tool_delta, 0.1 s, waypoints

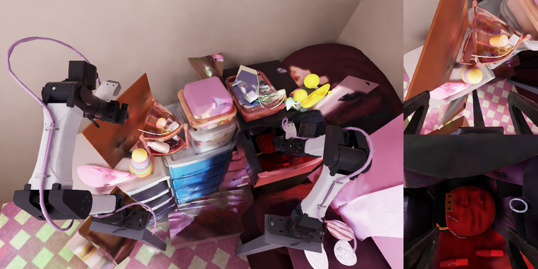R 418 892 544, -16 74 65, 97 1 23, 75. L -292 577 449, 7 88 46, 98 2 -20, 90. Camera 1092, 2 84 54, 100 -2 0

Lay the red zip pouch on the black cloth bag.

R503500528498502501499
